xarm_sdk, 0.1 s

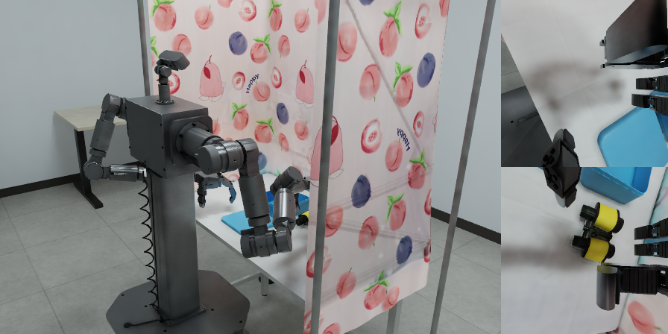R 485 -278 121, 2 10 -99, -95 32 1, 119, tips -60 -31 151, -100 -166 147, -76 -186 143, -6 -90 63. L 253 109 58, -18 -15 -97, 98 8 -20, 123, tips -62 50 146, -91 186 128, -71 215 121, -11 105 32. Camera -674 -1444 874, 55 76 -34, 81 -59 0
right.set_servo_cartesian([484.8, -277.7, 120.9, 179.2, 6.0, -108.7])
right.set_gripper_position(817)
right.move_thumb(-59.5, -30.5, 151.3)
right.move_index(-100.0, -165.6, 146.7)
right.move_middle(-75.9, -186.2, 143.0)
right.move_ring(-5.7, -89.8, 62.9)
left.set_servo_cartesian([253.1, 109.4, 58.5, -168.6, 7.4, 96.0])
left.set_gripper_position(811)
left.move_thumb(-61.8, 49.6, 146.1)
left.move_index(-91.1, 186.2, 127.8)
left.move_middle(-71.5, 215.5, 121.0)
left.move_ring(-11.2, 104.8, 32.2)

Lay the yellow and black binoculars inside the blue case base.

right.set_servo_cartesian([483.3, -272.6, 120.8, 179.2, 6.3, -108.0])
right.set_gripper_position(847)
right.move_thumb(-59.5, -30.7, 151.3)
right.move_index(-99.8, -165.3, 146.8)
right.move_middle(-75.6, -185.9, 143.1)
right.move_ring(-5.6, -90.1, 63.7)
left.set_servo_cartesian([251.7, 107.2, 56.7, -168.3, 7.5, 95.8])
left.set_gripper_position(817)
left.move_thumb(-61.1, 50.0, 145.8)
left.move_index(-90.8, 185.8, 127.9)
left.move_middle(-71.6, 215.6, 120.9)
left.move_ring(-11.1, 104.8, 32.2)
